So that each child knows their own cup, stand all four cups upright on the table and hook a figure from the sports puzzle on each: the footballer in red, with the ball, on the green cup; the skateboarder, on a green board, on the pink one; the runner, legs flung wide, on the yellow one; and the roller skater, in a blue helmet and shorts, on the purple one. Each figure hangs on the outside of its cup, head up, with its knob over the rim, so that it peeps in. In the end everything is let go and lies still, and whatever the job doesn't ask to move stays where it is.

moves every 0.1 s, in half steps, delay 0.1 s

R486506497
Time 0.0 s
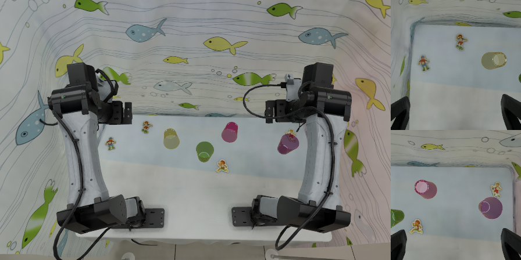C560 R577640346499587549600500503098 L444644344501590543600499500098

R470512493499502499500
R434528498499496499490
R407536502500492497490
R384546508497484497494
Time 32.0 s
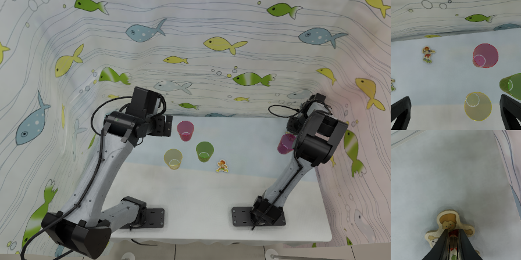C560 R625717372506599516591501459011 L474656345506583556599502486096

R497502497 L501490499
R497502497 L501494499
R497502497
hold
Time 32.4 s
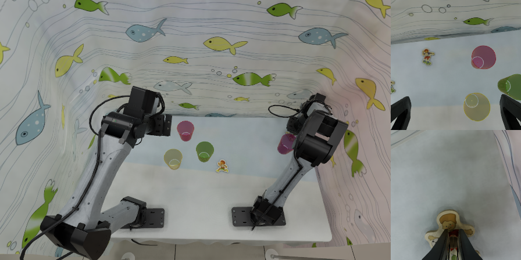C560 R625717372506599516591501459011 L474654345508582557599501485096

hold
R510450516509500494500
R518398533517500489500
R510346530518498487500
R508298537524498485500
R501264535530498482500
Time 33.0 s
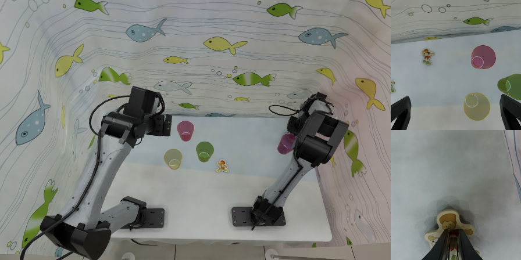C560 R623711368502600509591502458011 L474654345508582557599501485096

R487262530533498482500
R459280510527500485500
R439298495523506489500
R414332473517506492500
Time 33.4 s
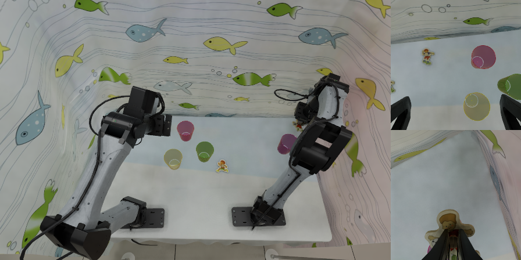C560 R619686368504599513592501460011 L474654345508582557599501485096

R396360454513504493500
R381420440509500494500
R376474434507498496500
R390540437503500497500
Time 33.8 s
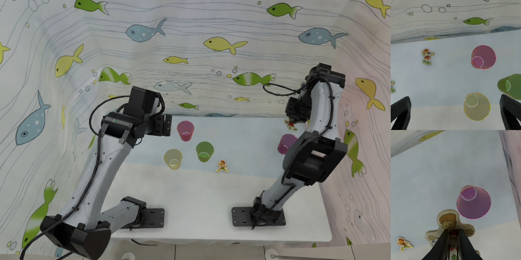C560 R599670357503600510593501462011 L474654345508582557599501485096

R410574454507502496500
R432596466507506496500
R445604473507508496500
R460612489510510496500
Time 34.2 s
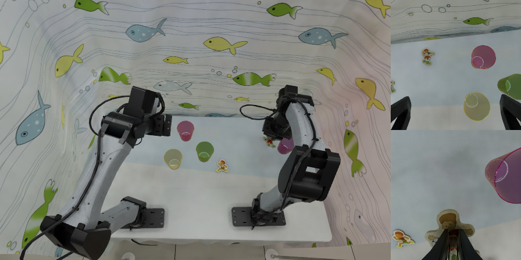C560 R583688348502600506594500465011 L474654345508582557599501485096

R469620497510510496500
R480598511514510494500
R489584520513508496500
R497548525513506496500
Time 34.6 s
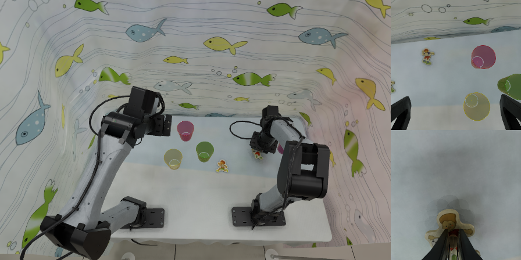C560 R578709346503600509593500463011 L474654345508582557599501485096

R500524528513504496500
R500500528513502496500
R500494523508502497500
R500494517507502499500
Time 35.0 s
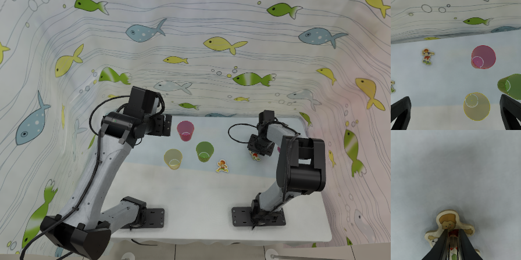C560 R577717348505599513592501461011 L474654345508582557599501485096

R500494517507502499500
R499494516507502499500
R499494516507502499500
R499494516507500499500
R499494516507500499500
R499494513
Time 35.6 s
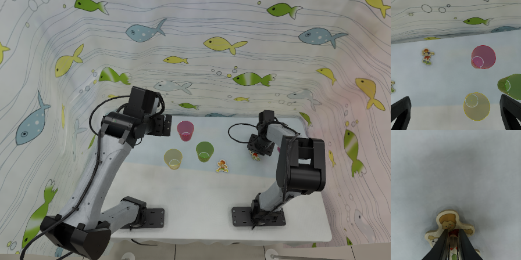C560 R577717348505599513592501460011 L474654345508582557599501485096

R500494511
R500494508
R500494506
R499496504
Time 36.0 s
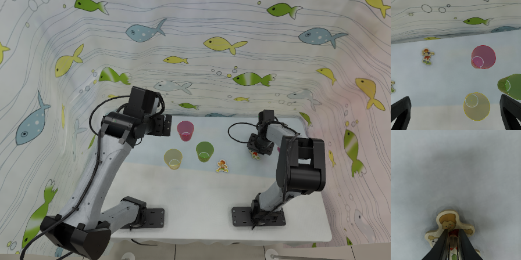C560 R577716349505599515592501460011 L474654345508582557599501485096

R499496501
R499496501
R500496500
R500496500
hold
R501496501
R501496501
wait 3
R501496501500500500514 L487526510496496501500
R501496501500500500514 L476552518492490503500
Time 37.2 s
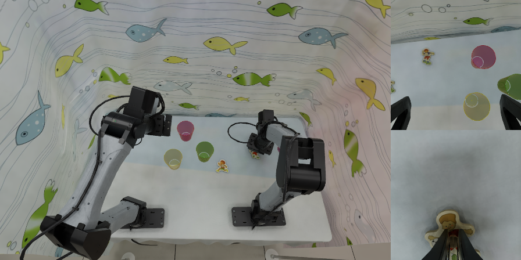C560 R577716350505599515592501460011 L474654345508582557599501485096

R500496503500500500508 L460590551490486504495
R501496504 L453626575483486506495
R501462533507498501500 L447634597479496507494
R501426558514496503500 L450624606479508507494
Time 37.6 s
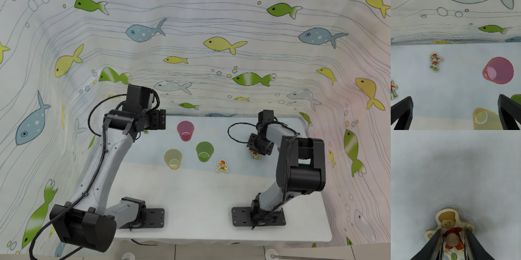C560 R577716349505599514592501460024 L467663356502582558600501496091

R503416568497490511500 L447624603479516504494
R500426557477486520500 L449628599477520503494
R498448530455484525500 L450624589480516500494
R500466506440486528500 L456622580484514499494
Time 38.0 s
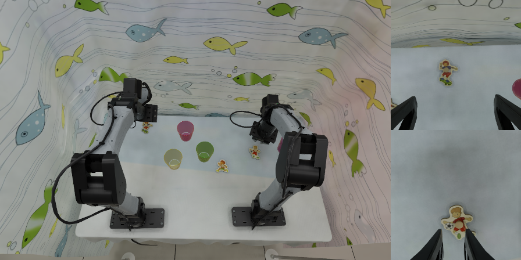C560 R577703355500600504593501463024 L456684374500588547600503494082

R499472493443490525500 L477612545490510499494
R499476490449492522500 L493604518494508497494
R497516489467496515500 L506570497494508497494
R499554493483498511500 L507560479489506497494
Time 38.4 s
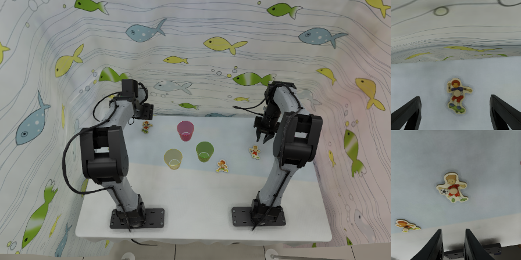C560 R577697351490594468595499467024 L451698384502589546600503491073

R499550496490500507500 L506546480489504497494
R497536489490500507500 L504540482492502497494
R497524489491500506500 L504540484492502497494
R497522492494500506500 L503540483492502497494
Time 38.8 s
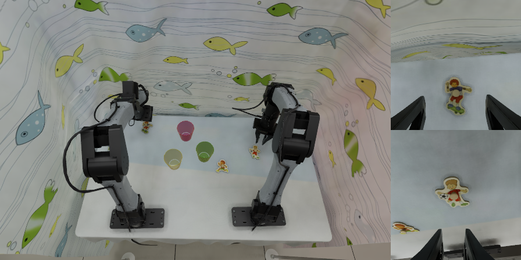C560 R577701352489593465595500468024 L451700383502589545599502490065

R497520492494500506500 L503532486492502497494
R499520493494500506500 L503520492494500500494
R499516493493502504500 L501508499497500500494
R499514496 L501504499500500500494
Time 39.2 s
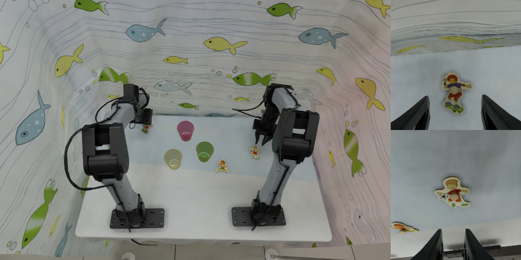C560 R577702351488593464595500468024 L451704381504591542599501489056

R499506499 L501502499500500500494
L501500499500500500494
L500498500500500500494
L500498500500500500494
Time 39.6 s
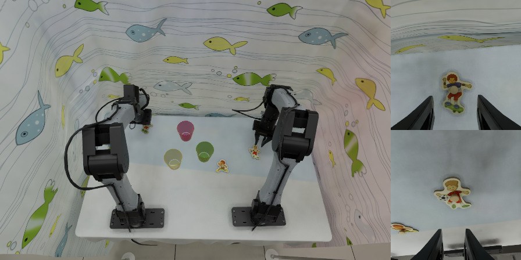C560 R577704351486592462595501468024 L451705381504591541599501489046

L500498500500500500494
L500498500500500500494
L500498500500500500494
L501498501500500500494
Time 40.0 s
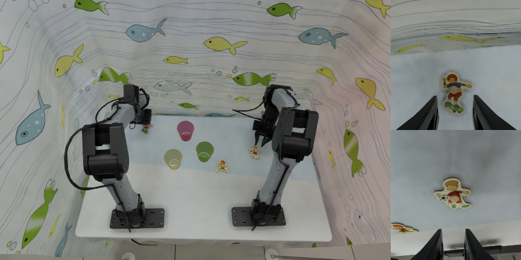C560 R577704351486591462595501468024 L451705381504591541599501489037

L501498501500500500494
L500498500500500500494
L501498501500500500494
hold
